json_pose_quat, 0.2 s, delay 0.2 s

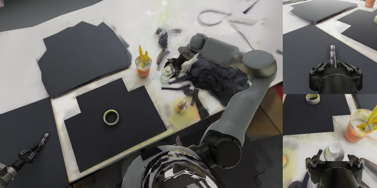R 499 -348 101, 4 53 -85, 100 -8 0, 92. L 413 589 19, 54 -55 -64, -71 -70 0, 18. Camera 99 31 1056, 33 -15 -93, -42 -91 0
{"right": {"position": [0.499, -0.348, 0.101], "rotation": [0.187, -0.708, -0.650, -0.201], "gripper": 0.092}, "left": {"position": [0.413, 0.589, 0.019], "rotation": [0.163, 0.835, -0.350, 0.392], "gripper": 0.018}}

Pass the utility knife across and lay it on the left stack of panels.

{"right": {"position": [0.499, -0.346, 0.099], "rotation": [0.187, -0.709, -0.650, -0.201], "gripper": 0.042}, "left": {"position": [0.415, 0.590, 0.019], "rotation": [0.162, 0.836, -0.347, 0.393], "gripper": 0.034}}
